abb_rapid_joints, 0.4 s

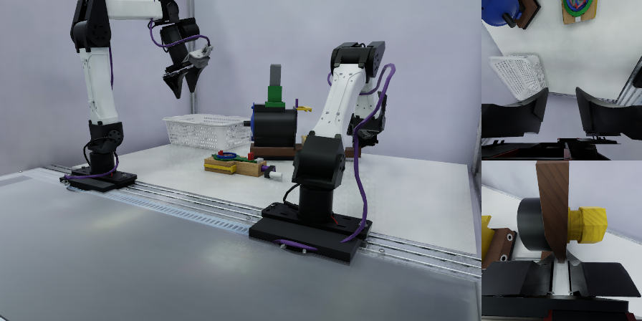R joints -1 134 85 32 -25 -9, 619 -247 62, 88 40 -28, 42 -91 2, 14. L joints -11 86 92 -81 13 87, 298 247 240, 23 -27 -94, -96 12 -26, 61. Camera -598 -497 284, 83 50 -23, 51 -86 0
T_ROB_R: MoveAbsJ [-1.4,134.1,84.6,32.0,-24.7,-8.5], vmax, fine, tool0;
T_ROB_R: g_MoveTo 14.0;
T_ROB_L: MoveAbsJ [-10.6,85.9,92.3,-80.6,13.2,87.3], vmax, fine, tool0;
T_ROB_L: g_MoveTo 60.8;

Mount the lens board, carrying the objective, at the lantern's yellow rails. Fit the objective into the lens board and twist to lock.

T_ROB_R: MoveAbsJ [-1.3,133.5,84.6,31.8,-26.2,-8.5], vmax, fine, tool0;
T_ROB_R: g_MoveTo 0.0;
T_ROB_L: g_MoveTo 61.2;
